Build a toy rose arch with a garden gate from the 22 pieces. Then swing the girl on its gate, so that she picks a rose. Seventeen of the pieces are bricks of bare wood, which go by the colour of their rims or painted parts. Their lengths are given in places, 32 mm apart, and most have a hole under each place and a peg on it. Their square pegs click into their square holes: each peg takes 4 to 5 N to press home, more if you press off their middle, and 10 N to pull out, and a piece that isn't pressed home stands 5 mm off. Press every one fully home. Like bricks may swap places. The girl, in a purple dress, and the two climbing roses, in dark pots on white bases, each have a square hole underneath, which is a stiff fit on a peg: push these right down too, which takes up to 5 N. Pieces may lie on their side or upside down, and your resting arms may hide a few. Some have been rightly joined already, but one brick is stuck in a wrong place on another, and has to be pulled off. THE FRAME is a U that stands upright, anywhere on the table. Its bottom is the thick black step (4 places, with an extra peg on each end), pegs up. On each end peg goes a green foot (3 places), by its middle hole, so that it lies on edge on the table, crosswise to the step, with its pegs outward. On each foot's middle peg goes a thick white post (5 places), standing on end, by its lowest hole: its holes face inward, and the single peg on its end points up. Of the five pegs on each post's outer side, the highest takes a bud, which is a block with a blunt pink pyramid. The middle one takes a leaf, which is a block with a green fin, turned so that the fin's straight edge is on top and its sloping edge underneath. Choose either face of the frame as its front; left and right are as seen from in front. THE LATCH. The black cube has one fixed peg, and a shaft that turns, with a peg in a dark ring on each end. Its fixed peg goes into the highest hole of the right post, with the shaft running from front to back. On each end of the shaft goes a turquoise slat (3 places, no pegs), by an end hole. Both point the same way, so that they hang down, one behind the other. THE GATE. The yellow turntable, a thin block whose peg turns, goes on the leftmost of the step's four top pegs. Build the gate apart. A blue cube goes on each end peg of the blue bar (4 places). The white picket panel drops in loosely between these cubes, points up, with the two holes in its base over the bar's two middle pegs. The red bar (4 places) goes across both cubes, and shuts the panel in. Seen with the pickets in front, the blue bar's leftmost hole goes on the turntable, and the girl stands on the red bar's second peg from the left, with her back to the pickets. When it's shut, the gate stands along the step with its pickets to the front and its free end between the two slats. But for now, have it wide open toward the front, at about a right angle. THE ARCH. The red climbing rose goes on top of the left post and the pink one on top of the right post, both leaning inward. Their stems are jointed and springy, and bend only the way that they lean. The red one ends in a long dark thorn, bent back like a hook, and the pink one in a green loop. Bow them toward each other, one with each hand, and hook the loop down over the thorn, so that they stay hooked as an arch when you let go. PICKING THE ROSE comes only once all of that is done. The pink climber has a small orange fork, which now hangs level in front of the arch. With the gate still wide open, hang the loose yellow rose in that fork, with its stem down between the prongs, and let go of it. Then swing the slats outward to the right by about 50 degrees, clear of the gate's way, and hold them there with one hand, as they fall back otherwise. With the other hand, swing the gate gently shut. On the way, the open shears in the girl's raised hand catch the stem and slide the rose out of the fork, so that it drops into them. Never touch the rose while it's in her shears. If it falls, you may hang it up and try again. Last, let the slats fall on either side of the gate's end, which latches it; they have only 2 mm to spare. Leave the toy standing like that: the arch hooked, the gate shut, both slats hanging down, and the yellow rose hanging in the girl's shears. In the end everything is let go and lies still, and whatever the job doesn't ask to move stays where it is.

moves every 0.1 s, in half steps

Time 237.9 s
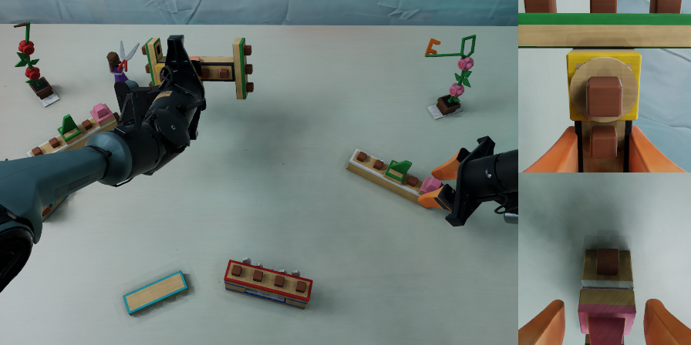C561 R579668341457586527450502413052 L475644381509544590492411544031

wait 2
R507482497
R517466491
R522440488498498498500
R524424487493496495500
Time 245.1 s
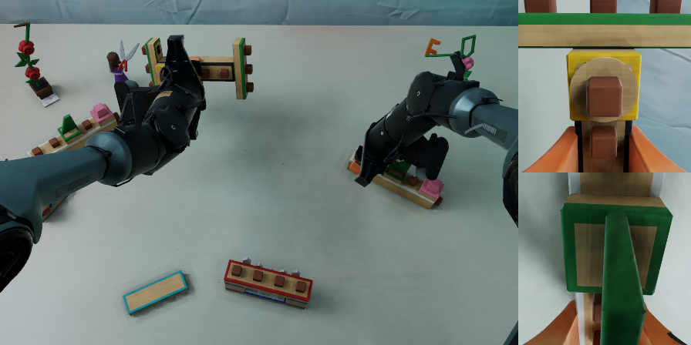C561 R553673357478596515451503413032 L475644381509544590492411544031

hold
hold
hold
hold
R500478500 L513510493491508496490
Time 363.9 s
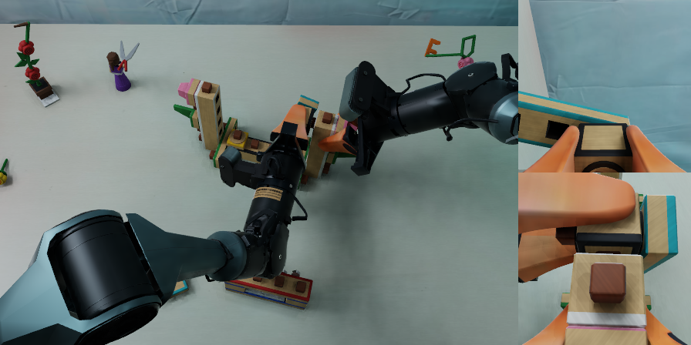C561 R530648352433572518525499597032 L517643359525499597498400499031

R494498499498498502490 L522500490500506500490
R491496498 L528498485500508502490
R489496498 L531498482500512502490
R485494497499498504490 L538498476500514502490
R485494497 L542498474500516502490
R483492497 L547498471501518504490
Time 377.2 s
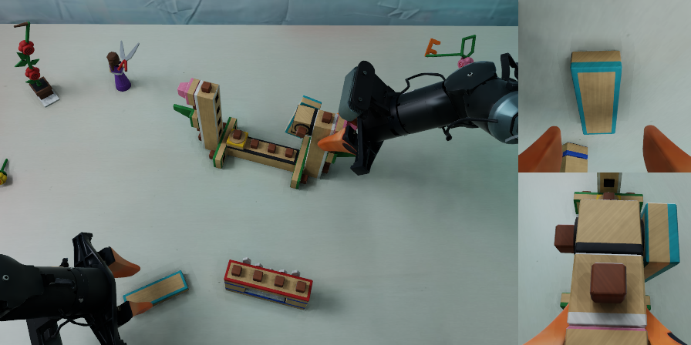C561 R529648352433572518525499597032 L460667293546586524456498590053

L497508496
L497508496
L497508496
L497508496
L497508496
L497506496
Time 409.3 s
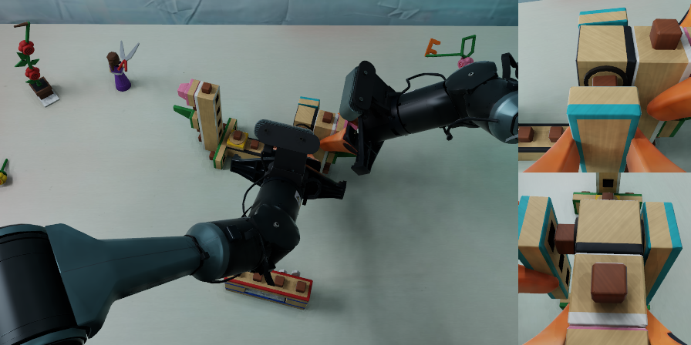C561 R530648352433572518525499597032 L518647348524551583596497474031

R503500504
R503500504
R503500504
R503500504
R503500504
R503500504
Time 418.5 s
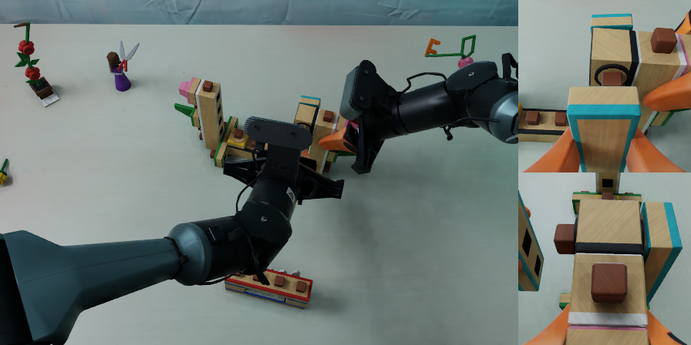C561 R530648352433572519526499597032 L515641344524556579597492476031

L463440454479506508490
L473452442471514506490
L496462434469526500490
L513466430471534495490
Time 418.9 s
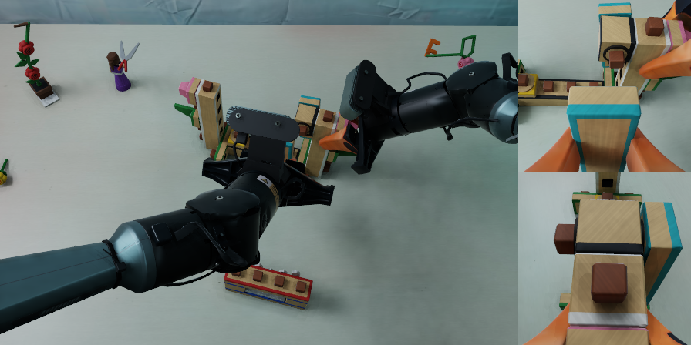C561 R530648352433572519526499597032 L511633334528568568595490471031

L528464434477540488490
L541460435482542481490
L552452441489544474490
L555448447494542471490
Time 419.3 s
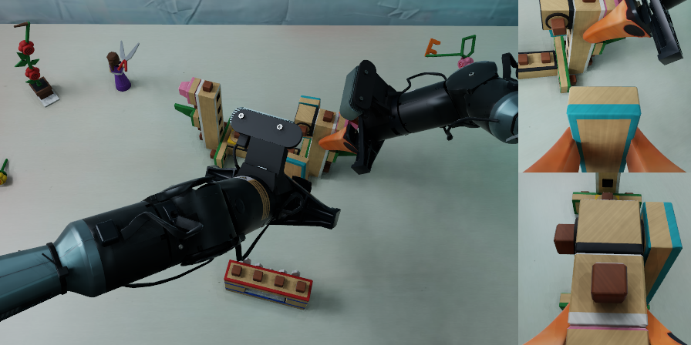C561 R530648352433572519526499597032 L516627322547573550586477454031

L555440455502540467490
L554432463507536464490
L551422478515528461490
L547416489520522457490
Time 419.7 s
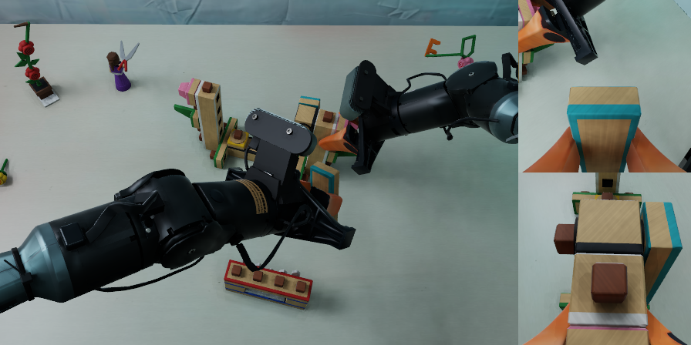C561 R530648352433572518525499597032 L524618315568562539569463438031

L535418514528510456490
L526420532533498457490
L505440560534482465490
L490456577534470473490
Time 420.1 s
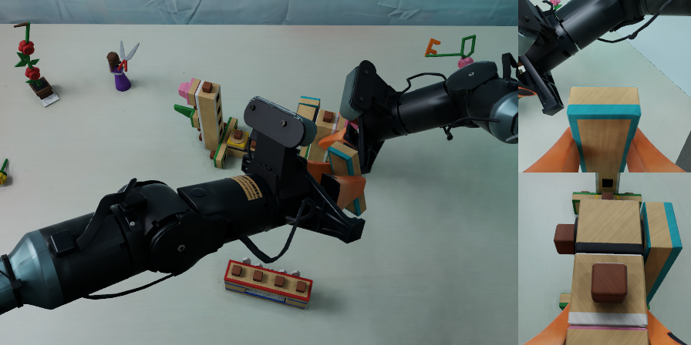C561 R530648352433572518525499597032 L528609318579541546561458433031

L478482579528466485490
L478498565520468496490
L470524569515464505490
L476530554512470508490
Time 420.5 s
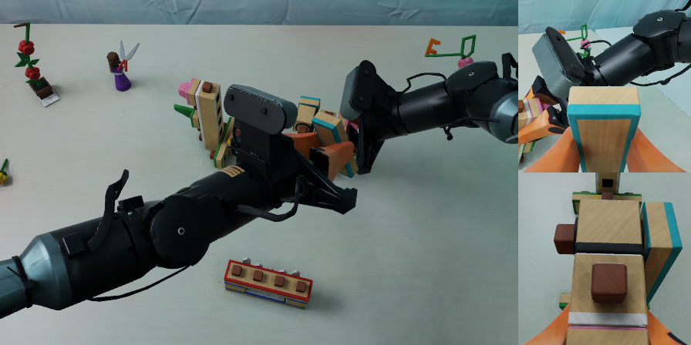C561 R530648352433572518525499597032 L524607327572532561569461439031

L471546552509470513490
L469560553507468517490
L470556546505470517490
L467566543504470520490
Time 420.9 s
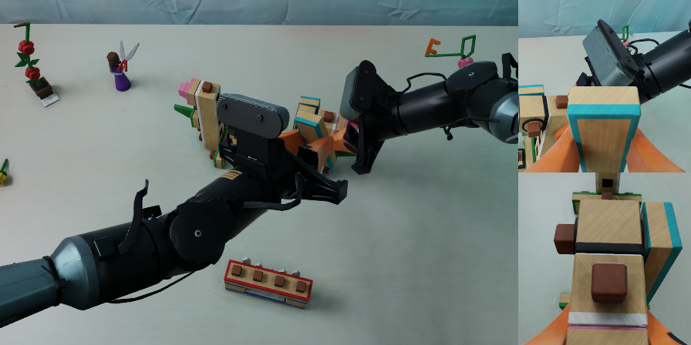C561 R530648352433572518525499597032 L520615333560535572580467449031

L467574539503470524490
L470572536503472524490
L473580530501472524490
L476586525499472525490
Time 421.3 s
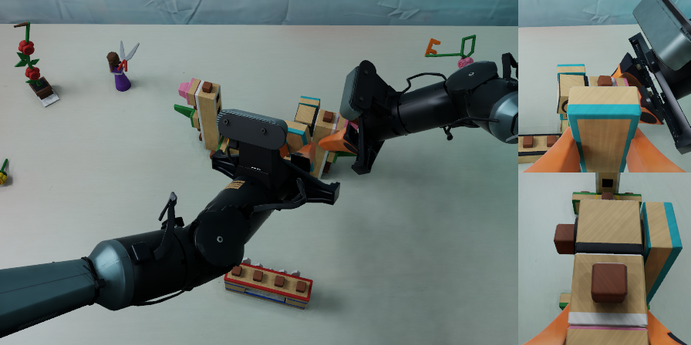C561 R530648352433572518525499597032 L516626337546542578589476461031

L478588523499474525490
L490584522498478523490
L502574520499482516490
L510560519500486512490
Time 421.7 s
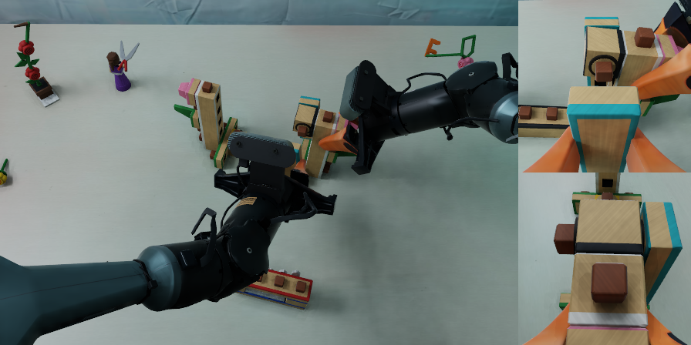C561 R530648352433572518525499597032 L515640338533549581594485470031

L509540515501490508490
L508524523503492506490
L510514529504494501490
L508510533504494501490
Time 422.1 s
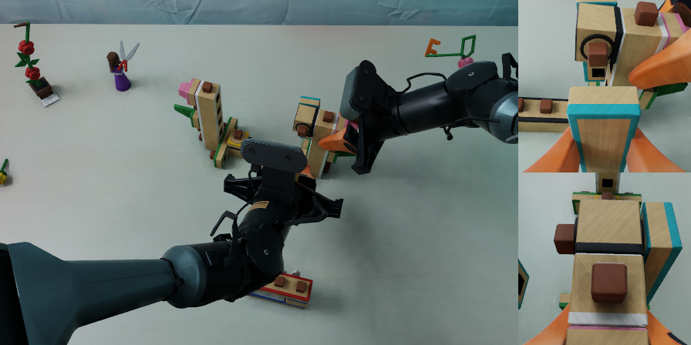C561 R530648352433572518525499597032 L518645340531550581595486472031

L506510531504494501490
L503506528505496503490
L501504526
L501502526
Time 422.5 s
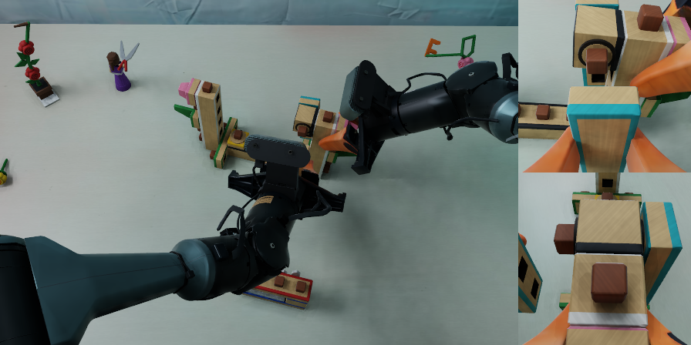C561 R530648352433572518525499597032 L519646342530550581595486473031

L501502528
L504502530
L503502524
L499504518
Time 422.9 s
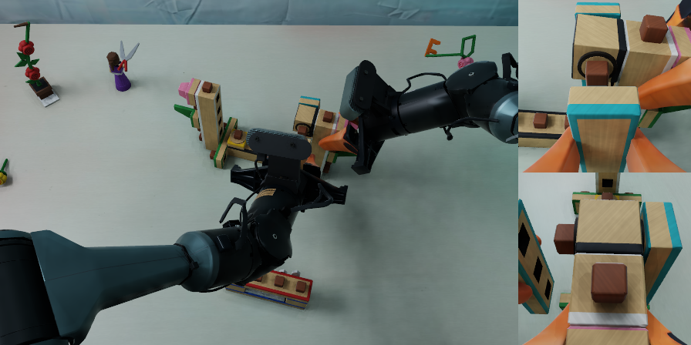C561 R530648352433572518525499597032 L519646344530550581595485474031

L499504515
L498504513
L498502513
L498502513
L498502513
L498502513
L498502513
L496502511
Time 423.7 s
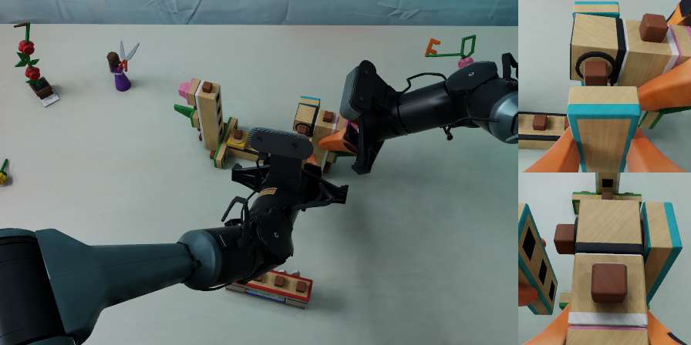C561 R530648352433572518525499597032 L520646345530550581595486473031

L496500509
L495498507
L495500507
L497500507
L497498507
L497498507
L497498505
L495500505
L495500505
L495500505
L495500505
L495500505
L495500505
L495500505
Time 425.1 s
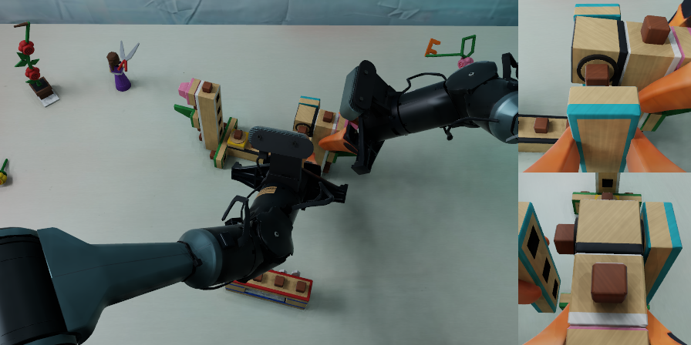C561 R530648352433572518525499597032 L519646346530550582595487473031

L496500503
hold
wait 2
L501500504
L501500506498500498490
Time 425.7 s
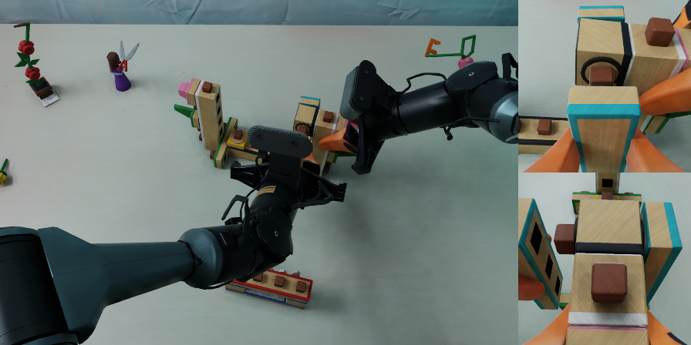C561 R530648352433572518525499597032 L519646346529549582596488474031

L501500508
L504500509
L507502507
L509502502
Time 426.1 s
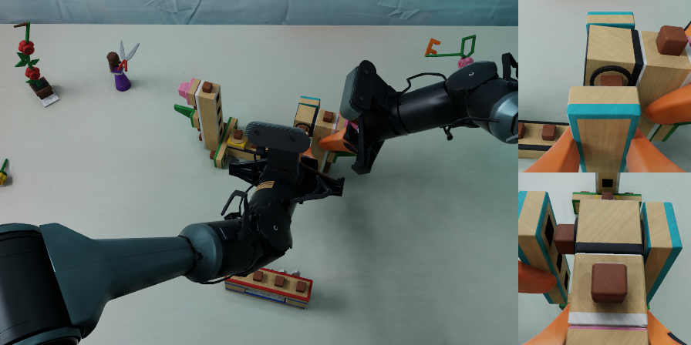C561 R530648352433572518525499597031 L518646348528549583596487475031

L508500500
L508500499
L508500499
L508500499
L508500499
L507502497
L507502497
L507502497
L507502497
L507500497
L507500497
L506500497
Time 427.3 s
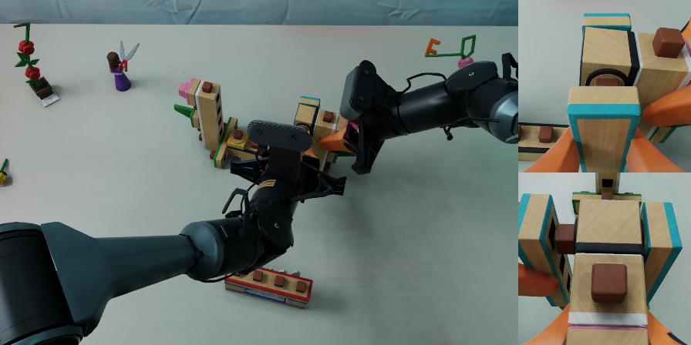C561 R530648352433572518525499597031 L519646348529549582596487474031

L504500497
L504502497
hold
hold
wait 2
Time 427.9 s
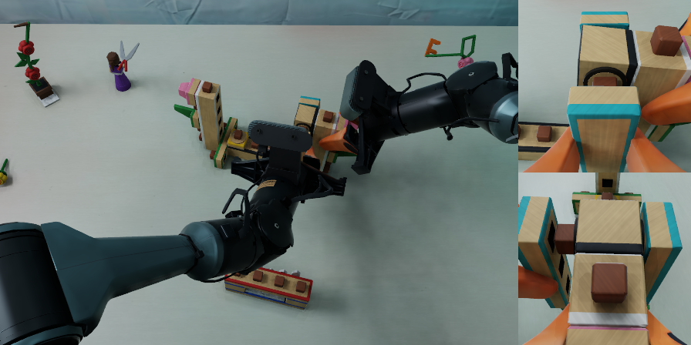C561 R530648352433572518525499597031 L519647348529549582596487474031

L504500497
L504500499
L502500502
hold
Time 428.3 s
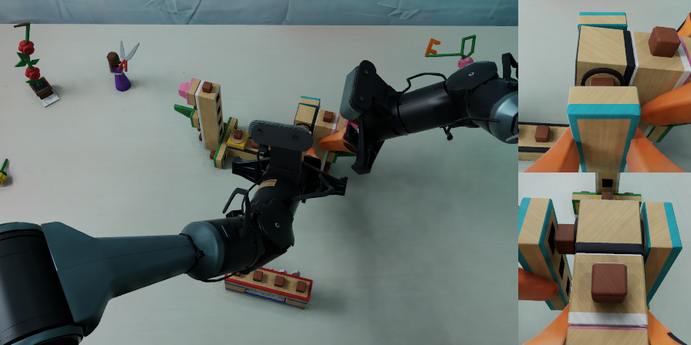C561 R530648352433572518525499597031 L520646348529550582596486474031

L502502502
L501500504
L501500504
L501500504
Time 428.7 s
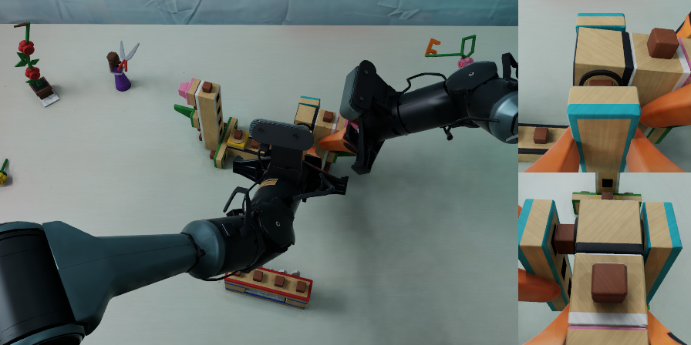C561 R530648352433572518525499597031 L520646349530550582595486474031

L501500504
L501500504
L501500504
hold
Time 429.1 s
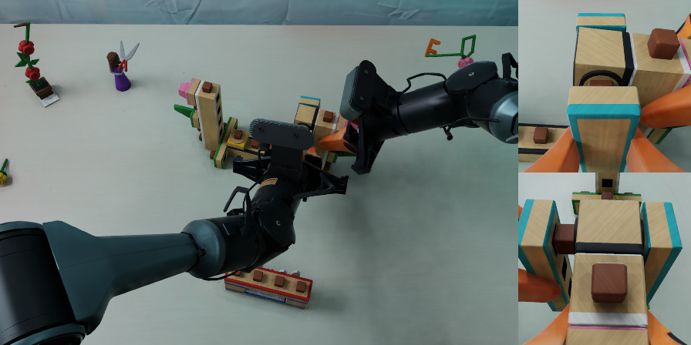C561 R530648352433572518526499597032 L520646349529550582596486474031

hold
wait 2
L498500498
L495502493
L495502493
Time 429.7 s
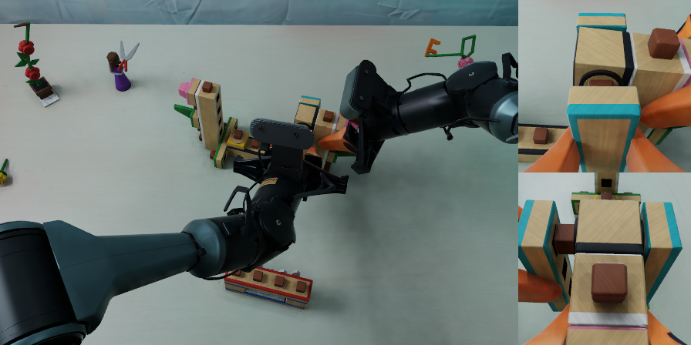C561 R530648352433572518526499597032 L520647349529550582596486474031

L495502493
L497500494
L497500496
L498500498
L498500500
hold
L498500500
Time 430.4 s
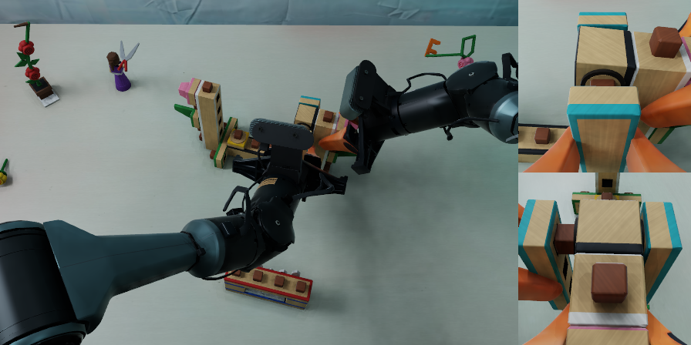C561 R530648352433572518526499597032 L520647349529550582596487474031

L500500502
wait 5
L501500504
L501498508
L504500509
L504498509
L501498508
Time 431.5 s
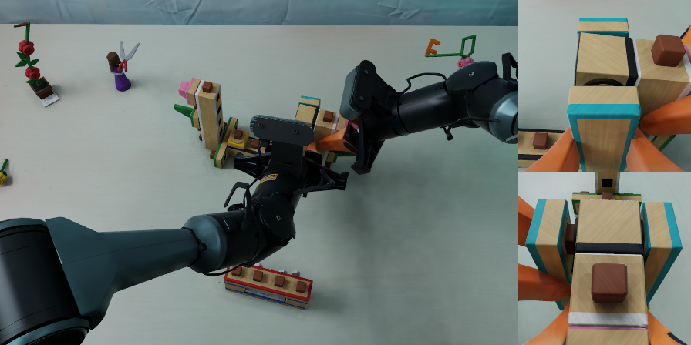C561 R530648352433572518526499597032 L520647350530550582596486474031

L502498510
R497500493498498500490 L500498512500498502490
R493502487498494500490 L498496513
R490502481496492501490 L494494513502498502490
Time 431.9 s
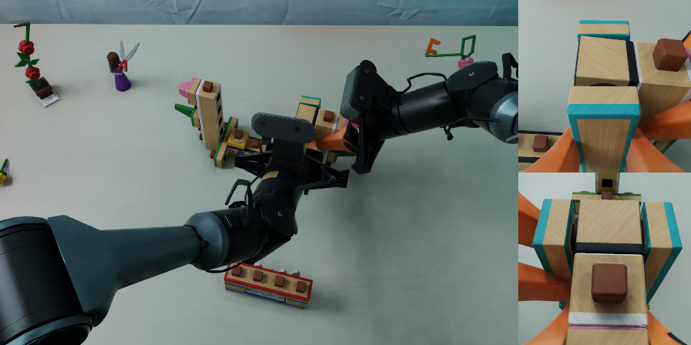C561 R530648352433572519526499597032 L520647351529550582596486474031

R487502476496490501490 L492492514
R486504470494486501490 L491492516504496501490
R483504465494484501490 L489490518504496501490
R480506459492482501490 L487490519504494501490
R477506453492480501490 L484488521504494501490
R474506448490476502490 L482488526506494501490
R473508444490474502490 L481486528506492501490
R473508444490474502490 L481486526506492501490
R473508444490474502490 L482486526506492501490
R471508444491474504490 L482486526506492499490
R471508444491474506490 L482486526506492497490
R473508444490474502490 L481486526506492501490
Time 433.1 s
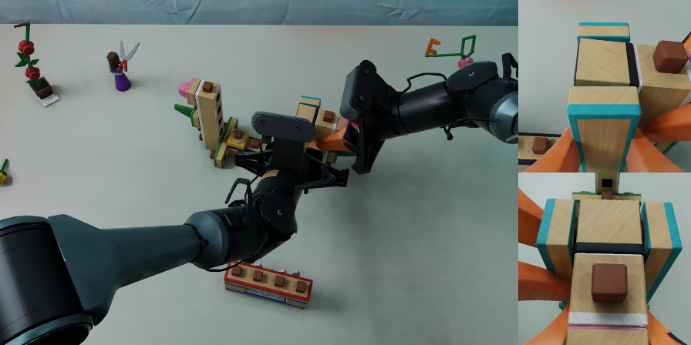C561 R530648352433572518526499597032 L520647352529550582596486474031

R473506444489474498490 L481486526507492505490
R473506444490474500490 L481486526507492503490
R471506444490476502490 L481486526506492501490
R477506455492480501490 L486488521504494499490
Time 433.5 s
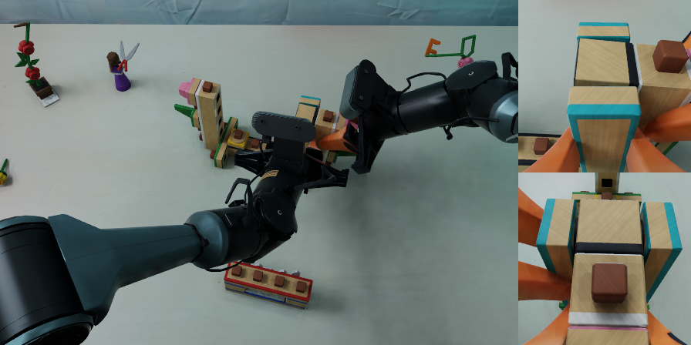C561 R530648352434572518526499597032 L520647352529550582596487474031

R481504465494484501490 L488492514504494499490
R487504472494488501490 L492494512502496500490
R490502478496490501490 L494494509
R490502481496492501490 L495496507
R490502481496492501490 L495496507
R493502487498494500490 L497496505502498500490
R497500493498496500490 L498498502
R499500496500500500490 L500500500500498500490
R500500500 L500500498
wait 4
L500500500500500500514
L500500500500500500510
L500500498500500500508
hold
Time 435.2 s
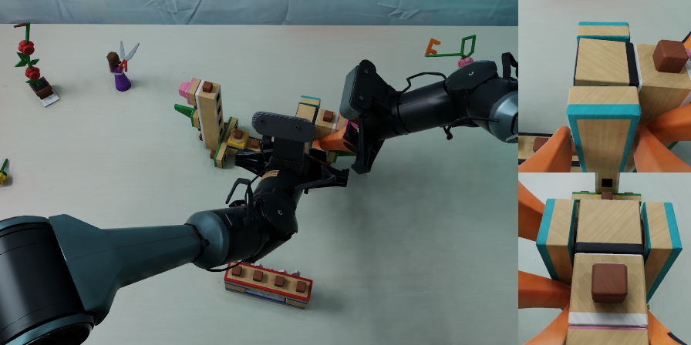C561 R530648352434572518526499597032 L520647352529550582596487474041

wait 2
L499496492
L496492489
L490488480
L486482470
R500500500500500500523 L478474461
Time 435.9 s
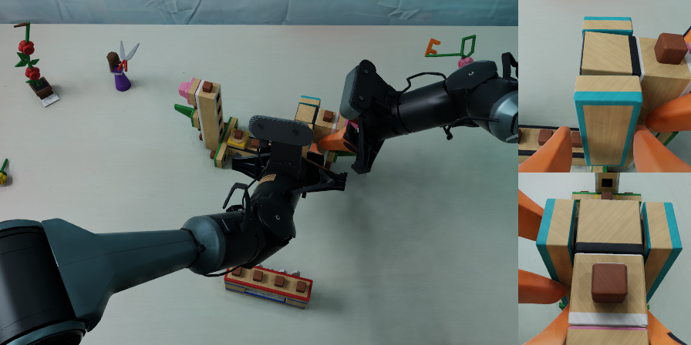C561 R530648352434572518526499597033 L519646349528550582596487475041

R500500500500500500523 L472468459
R513486495500500500518 L476476472
R529472494 L487484484
R547452491 L493492493
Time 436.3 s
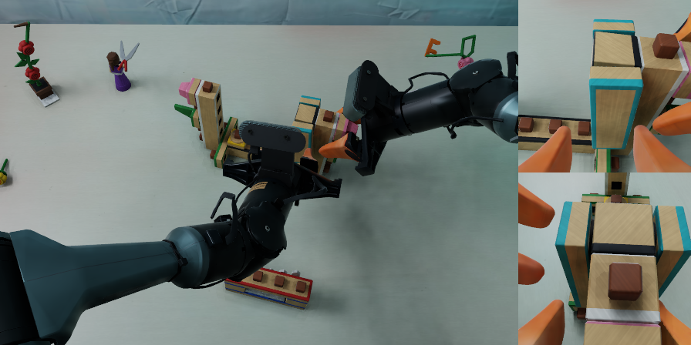C561 R531646350432572516523500597053 L516643345528550582596487475041

R562438492504504497500 L495494495
R558442493504506497500 L495494495
R554442484510504488500 L495486483500502500500
R550438474514502479500 L496476470500506500500
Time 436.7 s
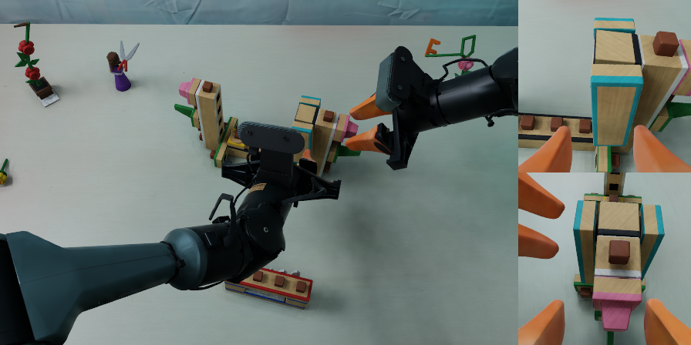C561 R539636347434573518523496597053 L516642344529550582596487475041

R544442473516502477500 L498474468
R542450465521504472500 L522470465502520500500
R544456461524504467500 L544466463502534498500
R546468455527504462500 L560466460502544498500
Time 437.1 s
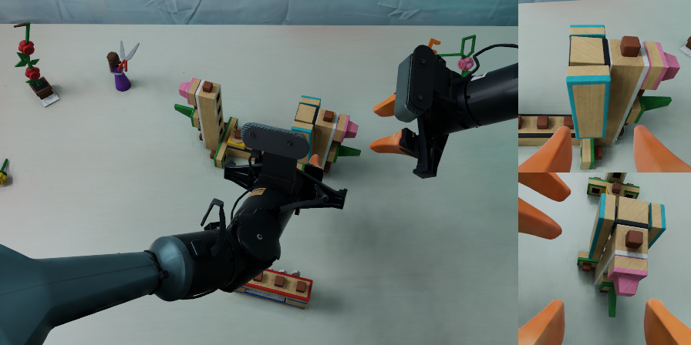C561 R545627340446580526519482597053 L520637339538549578592485465041

R546478455531504461500 L569466454504552499500
R545490457534504463500 L564470453504552501500
R544494461536504463500 L562472452503552504500
R544504465536502465500 L554474451503552506506
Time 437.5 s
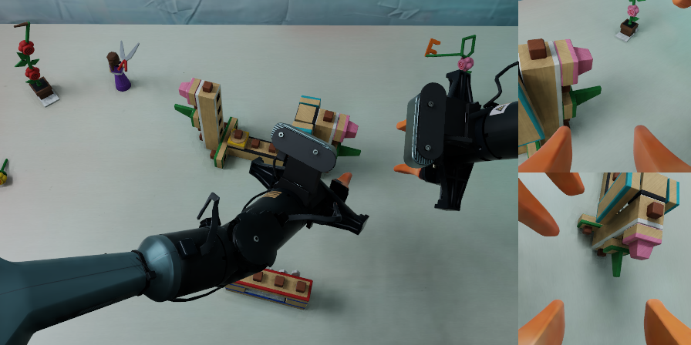C561 R551625330462584539511463592053 L531634332558550565579486440042

R545512467538502464500 L548474452503550506505
R534510483528502476500 L539476450503550507500
R520504500518504486500 L535478447504550509500
R512498510509504494500 L524484446505550513500
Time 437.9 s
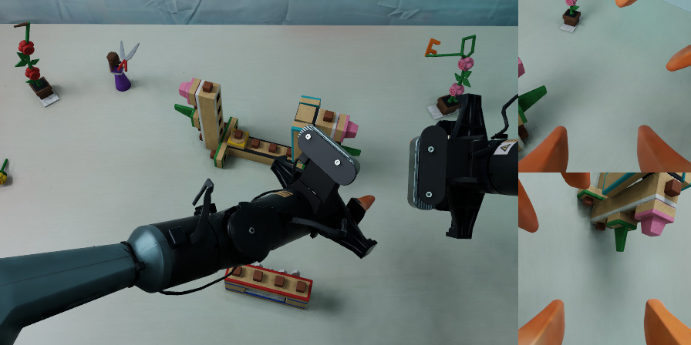C561 R555627326472583547504452587053 L538632324571552547561489421045

R509496513508506499500 L518488446505548515500
R508496511506506499500 L508494446505548517505
R506496511506506499500 L500498447504546520505
R506496511506506501500 L488504449502544522505
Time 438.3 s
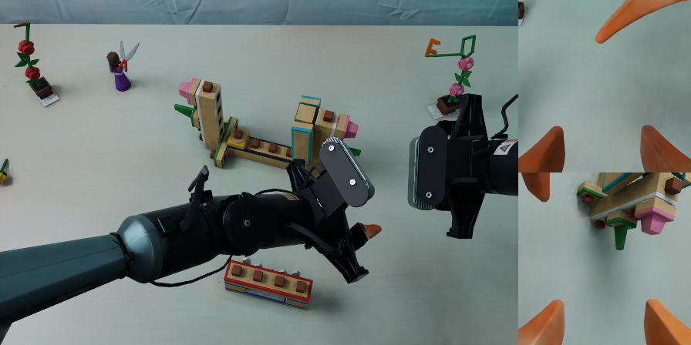C561 R555627326472584548504451587053 L540633315575559529538497408050

R506496511506506501500 L483508452503542524500
R506496511506506501500 L471512457501540526500
R506496511506504501500 L465514458501538528500
R506496511506504501500 L454518462502536530500
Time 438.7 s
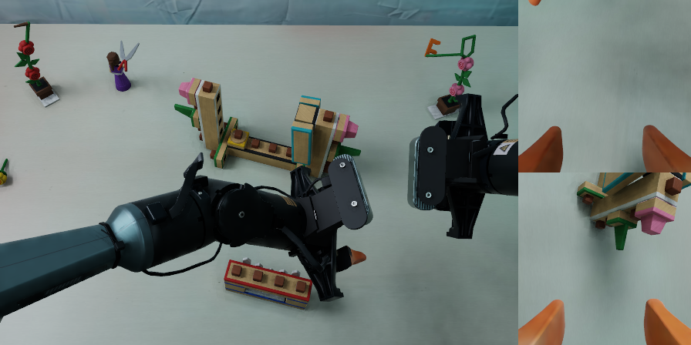C561 R555627326472584548504451587053 L536636307570570512516501401052

R506496511506504501500 L449520467502536532500
R506496511506506501500 L440524473501534536500
R504496511506506501500 L432524476501532536500
R504496511506506501500 L423524482501528538500
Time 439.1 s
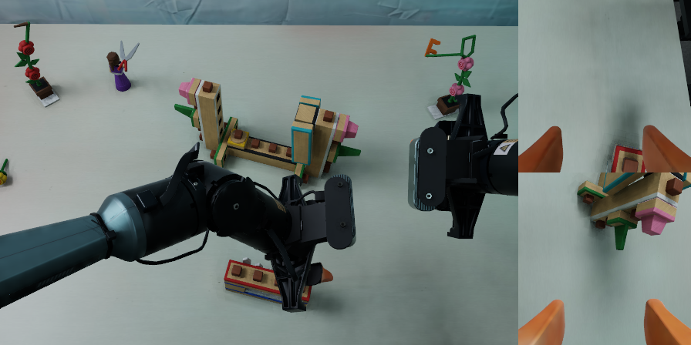C561 R555627326472584548503451587053 L527641302556583500497502400052

R506496511506506501500 L418524485502526540500
R506496511506508501500 L419522491502524540500
R506496511506508501500 L424518496501520536500
R506496511506506501500 L435514498500516531500
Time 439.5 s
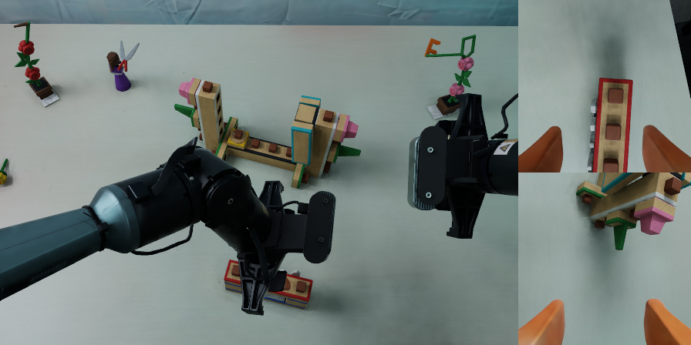C561 R555627326472583548504451587053 L515646300537593495484501401052

R506496511506506501500 L449516500501512524500
R506496511506506501500 L461516499499508518500
R506496509506506501500 L469516500501506514500
R506496511506506501500 L473518499498506513500
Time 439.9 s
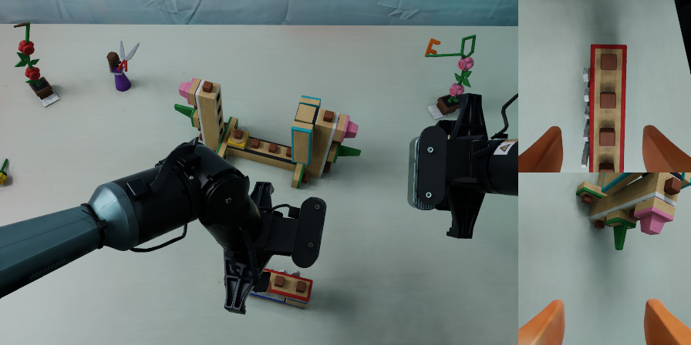C561 R555627326472583548504451587053 L510648300529596494479501402052

R506496511506504501500 L477516498498504511500
R506498509506504501500 L483520497498502509500
R506498509506504501500 L487524496497502507500
R506498509506506501500 L491528496495502507500
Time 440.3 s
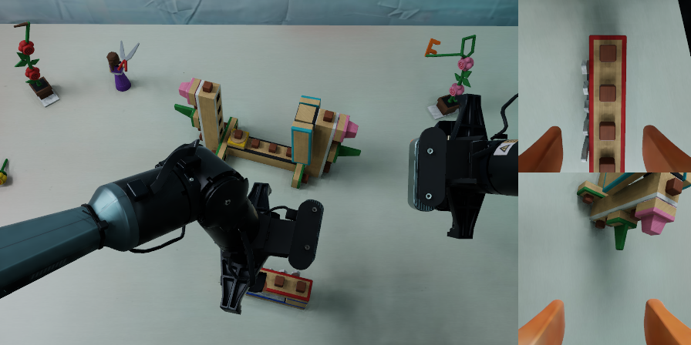C561 R555627326472583548502451587053 L509649300527596494478500402052

R504496511506506501500 L493530495497502507500
R504496511506508501500 L495524497
R506496511506508501500 L495516497
R506496511506506501500 L496512499
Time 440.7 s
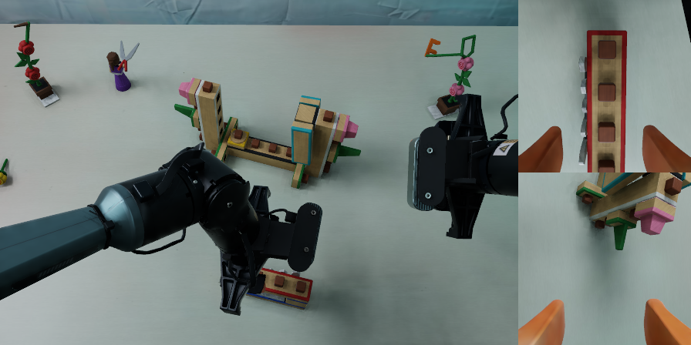C561 R555627326473583548504451587053 L509651300526596494478500402052

R508496511506506501500 L495512497
R506496511506506501500 L495510497
R506496511506504501500 L495510497
R506496511506506501500 L495512497
R506496511506506501500 L495512497
R506496509506506501500 L495512497
R506496509506506501500 L495510497
R506496511506506501500 L495510497
R506496511504506501500 L495510497
R506496509504506501500 L495508497
R506496511506506501500 L495508497
R506496511506506501500 L495508497
R506496509504506501500 L495508497
R506496511504506501500 L495508497
R506496511506506501500 L498506498
R506496509506506501500 L498506498
R506496511504506501500 L498506498
R504496511504506501500 L498506498
R506496509506506501500 L498506498
R506496509504506501500 L498506498
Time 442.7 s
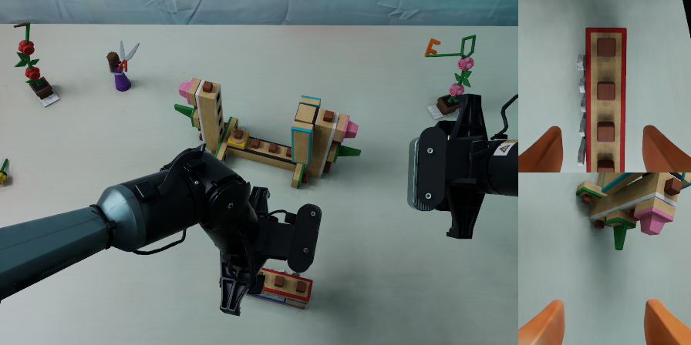C561 R555627326473583548503451587053 L509652300525597494478499402052

R506496511504506501500 L498504498
R506496511506506501500
R506496511506506501500
R506496511504506501500
R506496511504506501500 L503518495
R506496509506506501500 L507530493
